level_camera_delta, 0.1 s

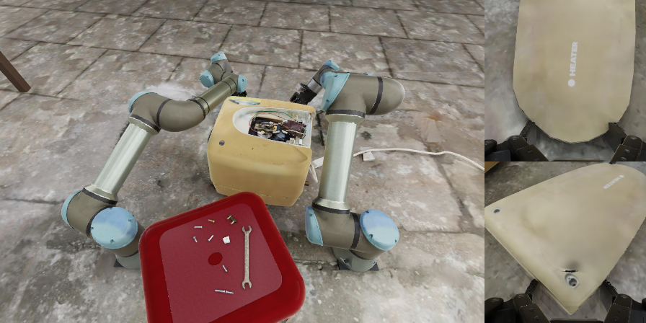R 265 864 1008, -55 82 -14, -26 0 97, 71. L 2 876 1071, 42 89 -19, -41 0 -91, 81. Camera 888, -1 79 61, 100 1 0

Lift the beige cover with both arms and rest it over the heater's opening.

R497502499499499500499 L504498499499502499499
